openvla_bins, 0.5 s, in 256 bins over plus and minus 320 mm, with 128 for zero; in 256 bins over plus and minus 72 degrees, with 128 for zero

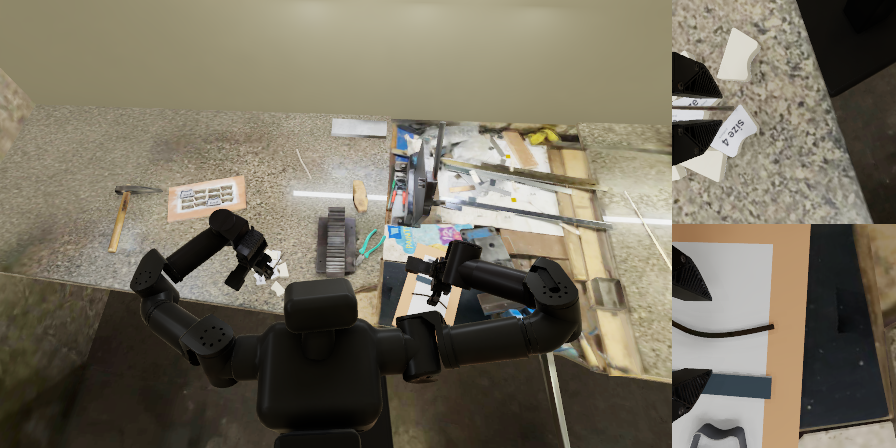R 340 244 1260, 1 47 88, 33 -84 44, 61. L -259 183 1306, 2 47 88, -88 -41 24, 20. Camera 1289, -2 -47 -88

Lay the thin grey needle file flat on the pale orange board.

128 128 128 128 128 128 154 128 131 132 128 128 128 40
